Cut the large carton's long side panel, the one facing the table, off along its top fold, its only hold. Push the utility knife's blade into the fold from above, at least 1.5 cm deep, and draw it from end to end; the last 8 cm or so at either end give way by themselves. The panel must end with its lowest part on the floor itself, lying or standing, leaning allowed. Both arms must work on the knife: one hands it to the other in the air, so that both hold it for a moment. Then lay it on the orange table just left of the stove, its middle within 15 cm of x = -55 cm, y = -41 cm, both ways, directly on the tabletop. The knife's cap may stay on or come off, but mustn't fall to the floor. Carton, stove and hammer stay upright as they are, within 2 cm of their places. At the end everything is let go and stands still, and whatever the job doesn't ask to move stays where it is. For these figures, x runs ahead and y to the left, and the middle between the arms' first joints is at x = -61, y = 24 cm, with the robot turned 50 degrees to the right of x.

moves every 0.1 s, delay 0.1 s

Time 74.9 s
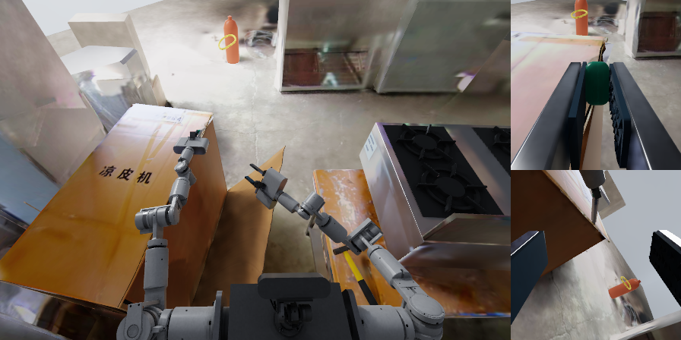C551 R488714423433508574535415540060e601738342 L418720499507523597600497493011e416692353

L494472490497502501490
L494476490497502502490
L498480486498508498490
L501483480499515496490
L509487469499520493490
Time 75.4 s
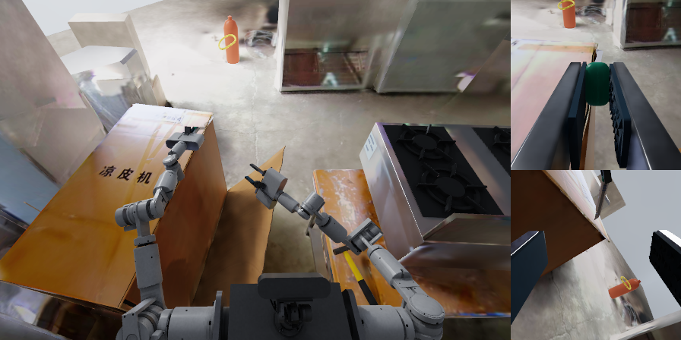C551 R488714423433508574535415540060e601738342 L417709492518528594598495483011e407673349

L517490461499523493490
L525493455499524492490
L531496451500524492490
L533500450500522493490
L534501451499521493490
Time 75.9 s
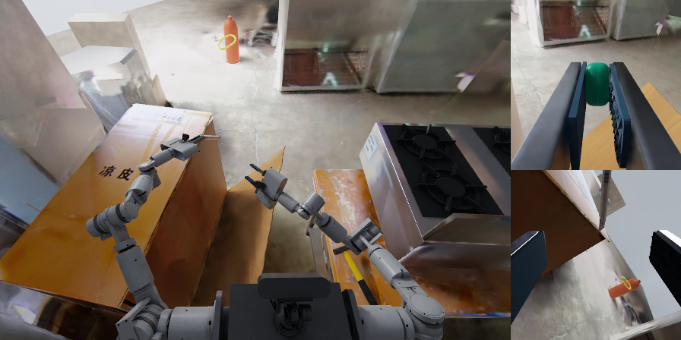C551 R488714423433508574535415540060e601738342 L431705469560523577580482443011e390667342

L535501452498520493490
L536503452499520494490
L536502451499521493490e490513500
L535502451498521493490e494516503
L526502461499517495490
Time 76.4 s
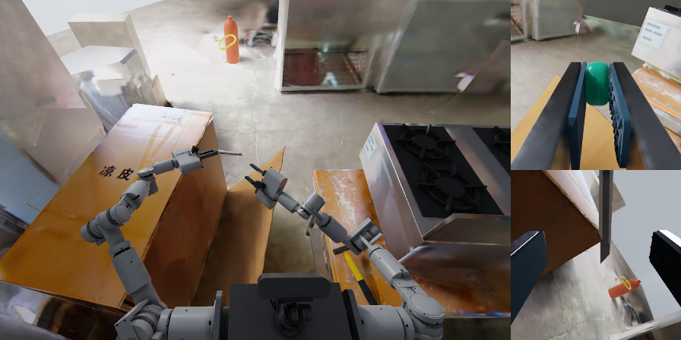C551 R488714423433508574535415540060e601738342 L452704442588513546547473416011e384670341

L518501472499513496490
L508502486499506498490
L501503497
hold
hold
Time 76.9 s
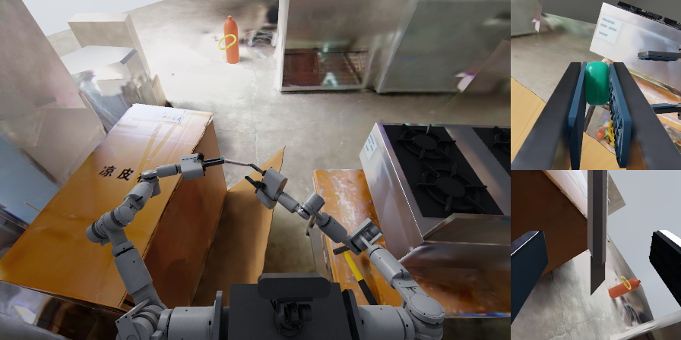C551 R488714423433508574535415540060e601738342 L460705431595509531532470410011e385674342

L499502500
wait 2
R493502511500500499482
R486504521500500499482
R481503524501500500491
R478504527
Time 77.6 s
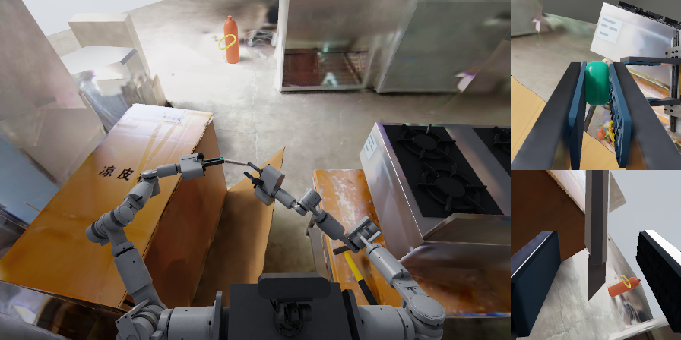C551 R485715430434509575534415540044e597734343 L459705431595509531532470410011e385674342

R483503520
R488500511
R494500505500500499460
R499500501500500499460
R500499500500500500469
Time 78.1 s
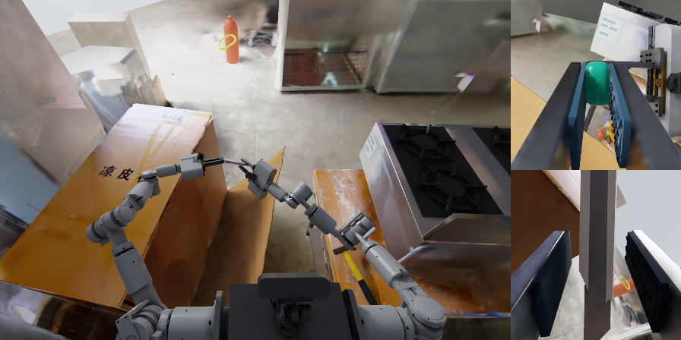C551 R479716437434509575534414540026e590727344 L459705431595509531532470410011e385674342

R500500500500500500480
R500500500500500500480
R500500500500500500480
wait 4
L500500500500500500540
L500500500500500500540
L500500500500500500531
L500500500500500500517
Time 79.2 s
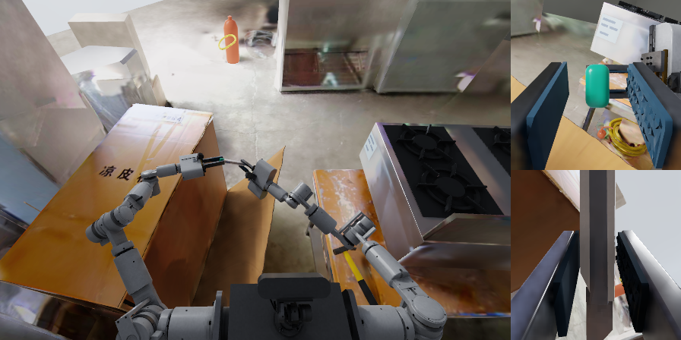C551 R479716437434509575533414539020e590727344 L459705431595509531533470410040e385674342

hold
hold
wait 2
R511502501496503503490 L495496499
R522504501491507505490 L490493497
R538509503485513507490 L484489495
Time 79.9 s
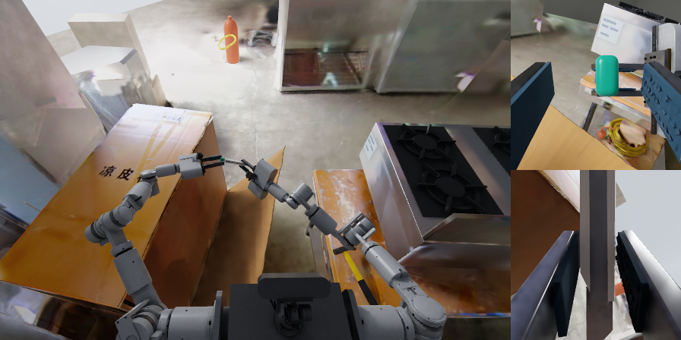C551 R479715436434509575535416541020e590728344 L458704432594509532533470410050e384673342

R552512504481517510490 L480484494
R559516504479519511490 L483487495
R562516503478520511490 L487491496
R562518502479520511490e507503501 L494495498
R562519501480519510490e509500504 L499498499
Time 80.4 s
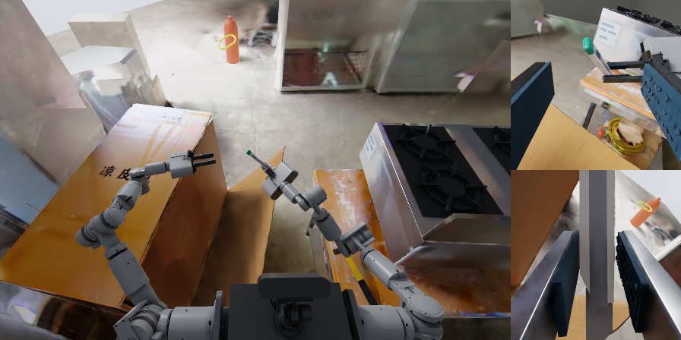C551 R510723439460531586568447551020e590738340 L450698429594509532533470410050e380670339

R562521501482519508490
R561523499482520508490
R560525496483519508490
R559526495484519507490
R558529492485519506490
